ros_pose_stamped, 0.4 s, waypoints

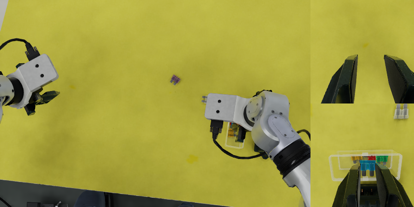R 284 -181 49, 2 18 -98, 99 -10 0, 17. L 320 199 94, 33 -44 -83, -84 -54 -4, 31. Camera 106 -26 992, 21 2 -98, 8 -100 0
right_pose: {position: {x: 0.2837, y: -0.1812, z: 0.0485}, orientation: {x: -0.740, y: -0.667, z: -0.067, w: 0.063}}
right_gripper: {position: 0.0169}
left_pose: {position: {x: 0.3198, y: 0.1993, z: 0.0941}, orientation: {x: 0.838, y: -0.462, z: 0.264, w: 0.119}}
left_gripper: {position: 0.0307}

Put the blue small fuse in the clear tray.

right_pose: {position: {x: 0.2818, y: -0.1823, z: 0.0303}, orientation: {x: -0.741, y: -0.666, z: -0.062, w: 0.064}}
right_gripper: {position: 0.0000}
left_pose: {position: {x: 0.3200, y: 0.1991, z: 0.0941}, orientation: {x: 0.838, y: -0.462, z: 0.264, w: 0.119}}
left_gripper: {position: 0.0313}
